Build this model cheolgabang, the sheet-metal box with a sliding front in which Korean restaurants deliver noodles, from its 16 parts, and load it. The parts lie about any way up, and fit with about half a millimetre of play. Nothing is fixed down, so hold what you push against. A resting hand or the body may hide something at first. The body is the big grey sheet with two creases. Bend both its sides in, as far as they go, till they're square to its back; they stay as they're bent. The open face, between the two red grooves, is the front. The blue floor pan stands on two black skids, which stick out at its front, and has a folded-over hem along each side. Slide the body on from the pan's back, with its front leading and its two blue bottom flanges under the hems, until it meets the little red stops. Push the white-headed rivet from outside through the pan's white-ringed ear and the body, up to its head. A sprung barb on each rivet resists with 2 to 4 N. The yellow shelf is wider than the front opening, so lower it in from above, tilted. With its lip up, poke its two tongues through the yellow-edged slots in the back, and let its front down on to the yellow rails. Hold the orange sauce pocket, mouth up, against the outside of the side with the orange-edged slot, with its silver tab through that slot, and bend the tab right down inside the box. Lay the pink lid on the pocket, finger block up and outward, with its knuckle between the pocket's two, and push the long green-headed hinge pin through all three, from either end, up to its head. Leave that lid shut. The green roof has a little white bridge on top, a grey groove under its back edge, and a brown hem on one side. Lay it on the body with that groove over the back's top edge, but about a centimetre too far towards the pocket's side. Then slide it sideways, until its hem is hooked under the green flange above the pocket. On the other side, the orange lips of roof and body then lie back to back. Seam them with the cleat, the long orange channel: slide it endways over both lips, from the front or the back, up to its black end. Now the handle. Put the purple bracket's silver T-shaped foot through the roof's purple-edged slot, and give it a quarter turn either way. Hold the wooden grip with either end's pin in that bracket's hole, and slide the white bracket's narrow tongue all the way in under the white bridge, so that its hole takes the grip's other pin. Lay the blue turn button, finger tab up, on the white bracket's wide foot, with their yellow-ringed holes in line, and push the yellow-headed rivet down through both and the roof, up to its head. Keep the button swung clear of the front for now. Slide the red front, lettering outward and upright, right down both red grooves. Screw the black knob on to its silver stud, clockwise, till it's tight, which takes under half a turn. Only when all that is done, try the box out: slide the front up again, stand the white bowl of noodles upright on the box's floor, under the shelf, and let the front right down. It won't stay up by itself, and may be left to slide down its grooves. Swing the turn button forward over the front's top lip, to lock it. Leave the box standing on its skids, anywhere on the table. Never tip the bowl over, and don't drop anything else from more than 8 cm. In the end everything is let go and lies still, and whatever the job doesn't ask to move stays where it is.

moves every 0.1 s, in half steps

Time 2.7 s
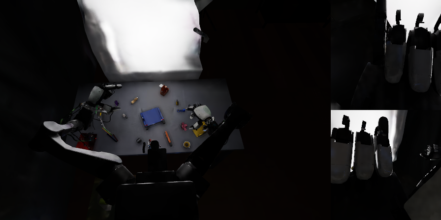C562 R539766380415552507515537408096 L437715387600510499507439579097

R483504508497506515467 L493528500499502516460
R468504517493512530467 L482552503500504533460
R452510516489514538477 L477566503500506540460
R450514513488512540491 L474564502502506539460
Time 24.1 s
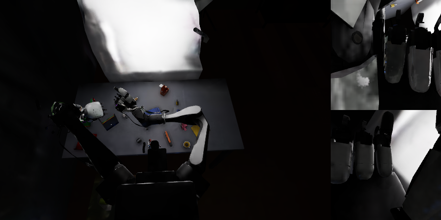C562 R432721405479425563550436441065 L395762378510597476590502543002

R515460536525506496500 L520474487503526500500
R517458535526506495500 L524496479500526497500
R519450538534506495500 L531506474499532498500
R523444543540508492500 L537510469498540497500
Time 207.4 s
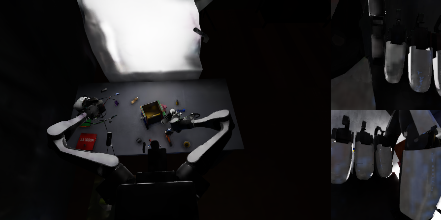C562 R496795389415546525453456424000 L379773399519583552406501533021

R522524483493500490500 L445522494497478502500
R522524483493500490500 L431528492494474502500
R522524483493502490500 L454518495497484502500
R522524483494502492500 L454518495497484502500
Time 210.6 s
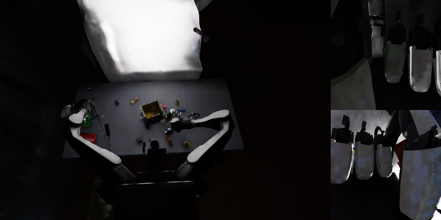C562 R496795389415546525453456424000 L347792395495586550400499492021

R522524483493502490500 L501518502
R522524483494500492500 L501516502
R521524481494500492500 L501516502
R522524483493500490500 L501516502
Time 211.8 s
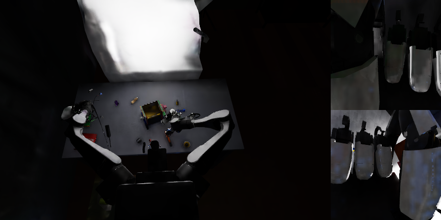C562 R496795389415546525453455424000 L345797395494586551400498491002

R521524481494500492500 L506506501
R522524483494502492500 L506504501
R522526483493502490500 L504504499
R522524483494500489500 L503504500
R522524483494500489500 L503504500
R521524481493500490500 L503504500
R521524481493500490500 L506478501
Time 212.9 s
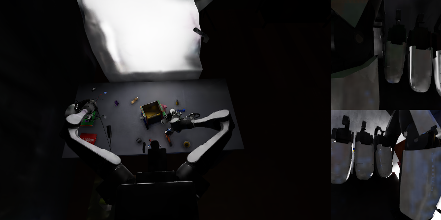C562 R496795389415546525453455423000 L356791396502587549400502501002

R522524483493502490500 L540458502500518500500
R522524483493502490500 L550464502500520500500
R522524483494502492500 L557466502500522500500
R522524483494500492500 L530474500500512500500
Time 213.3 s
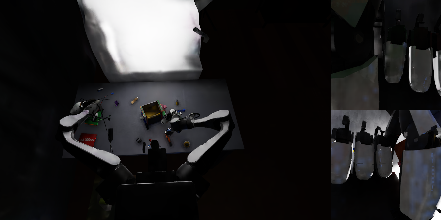C562 R496795389415546525453455424000 L367787397511587547401504515002

R521526481493500490500 L527472502500512500500
R522524483494500489500 L538468504500516500500
R522524483494500489500 L552462506500520500500
R522524483493500490500 L532474503500512500500
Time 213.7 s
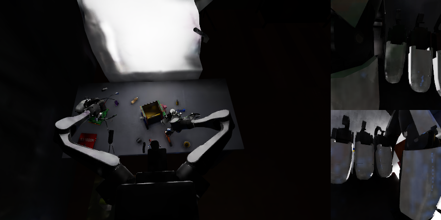C562 R496795389415546525453455424000 L379783398520588543404507528002

R521524481493500490500 L532474506503510500500
R522524483494500489500 L540468507500514500500
R522524483494502489500 L548460511500516500500
R521524481493500490500 L532472509502510499500
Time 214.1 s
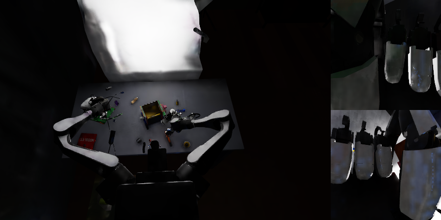C562 R496795389415546525453455424000 L389779399526588540408509539002

R521526481493500490500 L533472507502510499500
R522524483493500490500 L543468507500514500500
R522524483493500490500 L554462514502516499500
R522524483493502490500 L537472509502510499500
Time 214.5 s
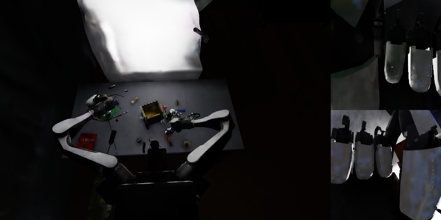C562 R496795388415546525453456423000 L399774401531588536413511548002

R522524483494502492500 L537472509502510499500
R522526483494502492500 L546466508500514500500
R522524483493500490500 L557460512500516497500
R522524483494500489500 L537474509500510497500
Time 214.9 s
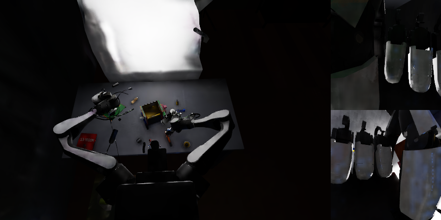C562 R496795389415546525453455424000 L409769403537587532419513557002

R522524483494500489500 L536476511500510497500
R522524483493502490500 L544470509499514498500
R521524481493500490500 L558462514500516497500
R521524481494500492500 L540474510502510499500
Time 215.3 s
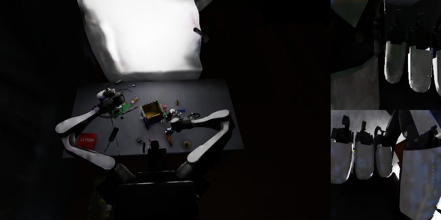C562 R496795388415546525453455424000 L419764404541587527426515565002

R522524483494500492500 L542476508500510497500
R522526483493502490500 L548470511499512498500
R522524483494502489500 L558464516500514497500
R522524483494502489500 L568472516500518497500
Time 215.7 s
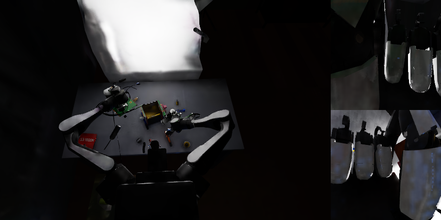C562 R496795388415546525453455424000 L430759406545587521433517572002

R521524481493500490500 L569478515499518496500
R521524481493500490500 L569480515499516496500
R522524483493500490500 L543486513500510497500
R522524483493500490500 L545490513500510500500
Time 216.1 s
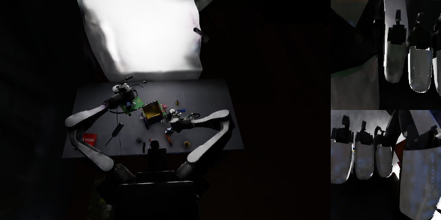C562 R496795388415546525453456423000 L442756408549586515442520579002

R522524483493502490500 L554492514499512498500
R522524483493502490500 L568492516499514498500
R522524483493502490500 L547492512500510497500
R522524483493500490500 L547494512500510497500
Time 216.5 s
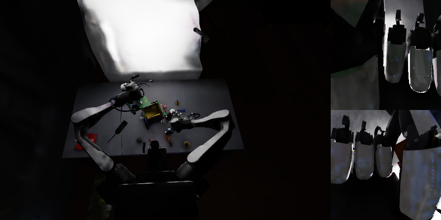C562 R496795388415546525453456424000 L454756409552585508451522584002

R521524481494500492500 L554494514500512497500
R522526483493500490500 L563494517499514498500
R522524483493502490500 L547494512499512498500
R522524483493500490500 L546502510500508497500
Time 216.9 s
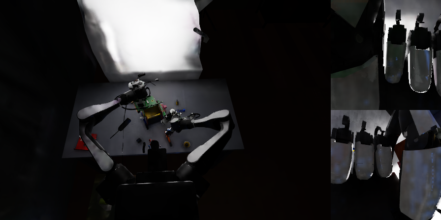C562 R496795388415546525453456424000 L466756411554584502460524588001

R522524483493502490500 L541510511500506500500
R522524483493502490500 L538512511500506500500
R522524483494500492500 L534510509500506500500
R522524483494500492500 L520514507
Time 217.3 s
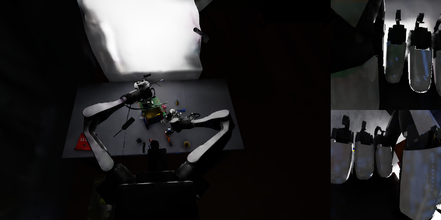C562 R496795388415546525453455424000 L473759412554584498464525590001

R522524483493502490500 L509516508
R522526483494502489500 L502514506
R522524483493500490500 L499512506
R521524481493500490500 L498510507
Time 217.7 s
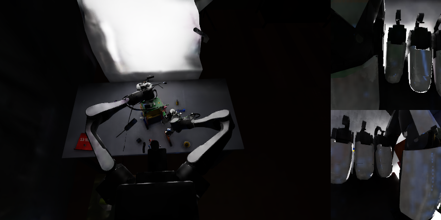C562 R496795388415546525453455424000 L476762412554584498464525590001

R522524483493500490500 L497508510
R522524483493502490500 L498508507
R522524483493502490500 L498508507
R522526483493502490500 L493504508
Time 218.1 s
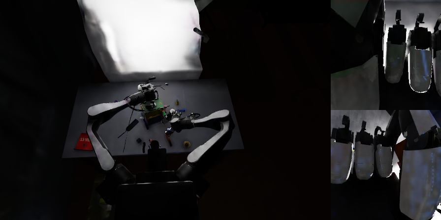C562 R496795388415546525453455424000 L477765412554584498464525590001

R522524483494500492500 L490498507
R521524481494500492500 L489496508
R522524483494502489500 L488496507
R522524483494502489500 L488496507
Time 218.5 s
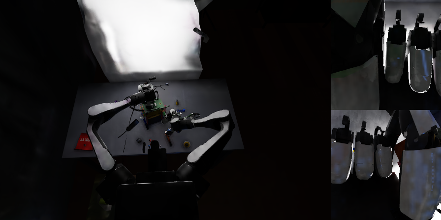C562 R496795388415546525453455424000 L477765412554584498464525590001

R521526481493500490500 L488496507
R522524483493500490500 L492496506
R522524483493500490500 L494496505
R522524483493500490500 L495498504
